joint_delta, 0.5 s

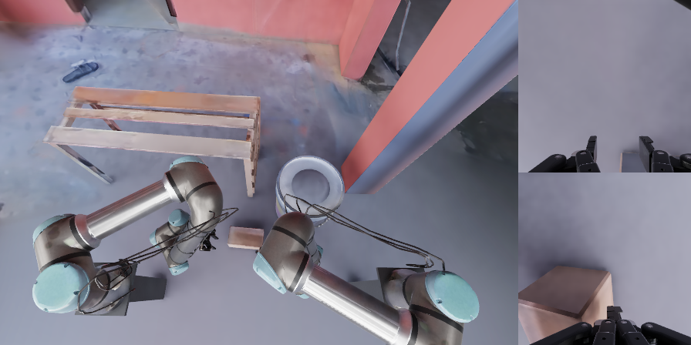R joints 151 1 108 -232 -101 -26, 174 -3 58, 41 38 -83, -91 17 -37, 0. L joints 33 3 123 -230 -112 37, 219 225 53, -19 -39 -90, 98 -15 -14, 48. Camera 2 -10 1339, 44 1 -90, 2 -100 0

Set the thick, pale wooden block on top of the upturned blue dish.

R508506513488469492501 L492505488469522477501
